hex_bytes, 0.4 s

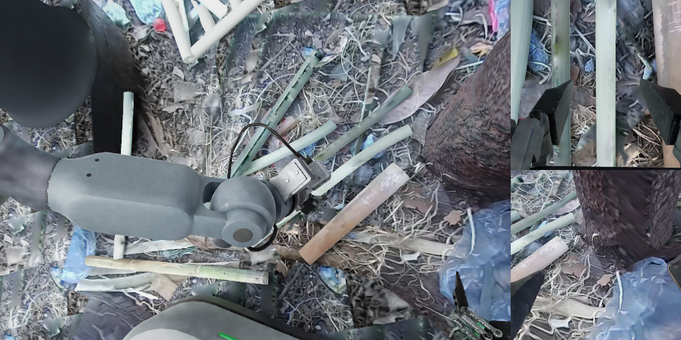R 200 641 -99, -2 60 80, 100 3 1, 101. L -86 754 53, 24 95 18, 60 0 -80, 57. Camera 851, -28 95 11, 96 28 0

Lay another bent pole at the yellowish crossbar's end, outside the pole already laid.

80080080080080080000075F81DA697D57E9826722
